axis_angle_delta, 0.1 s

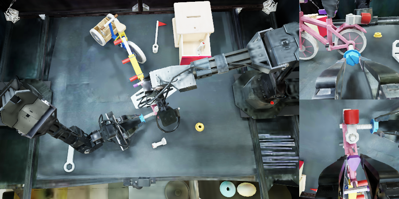R -36 -38 124, 6 3 -100, -40 92 1, 23. L -92 12 38, 41 -91 -1, -91 -41 -7, 24. Camera -290 -27 914, 30 0 -95, -3 -100 -1

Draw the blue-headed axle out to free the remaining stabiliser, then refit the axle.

right position: -0.1 0.1 0.1; rotation: 0.82 0.28 -0.49 0.7; gripper: 0.0
left position: -0.3 0.9 -0.1; rotation: -0.88 0.41 0.23 0.4; gripper: 0.0
